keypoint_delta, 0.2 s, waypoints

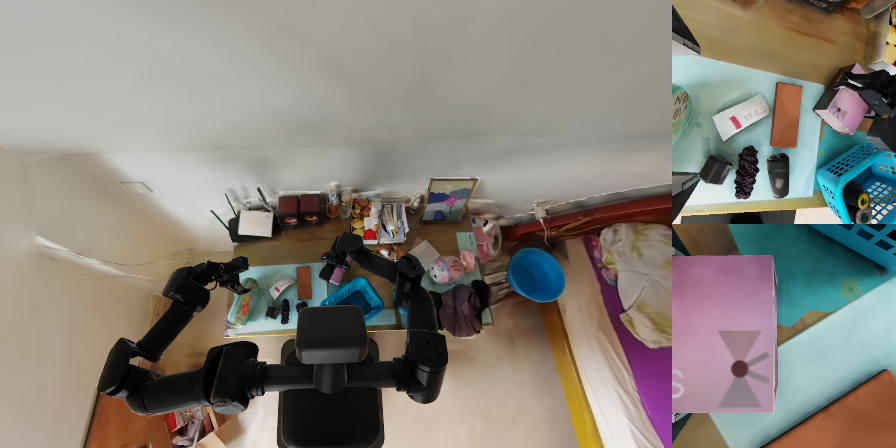R 18 1363 363, -3 100 -9, -89 1 45, 99. L -322 1156 260, 49 87 10, 20 0 -98, 90. Camera 1396, 1 92 39, 100 -1 0

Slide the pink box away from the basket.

R500499510491501502505498502 L500500500499500504501500496
